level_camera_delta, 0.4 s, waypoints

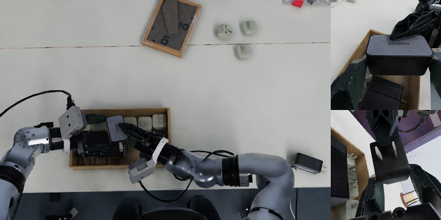R -98 788 212, -87 0 49, 12 -97 23, 32. L -128 783 205, 91 36 21, 29 -19 -94, 66. Camera 917, 0 95 31, 100 0 0

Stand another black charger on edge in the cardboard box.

R518496489500499499513 L493497498501501500491
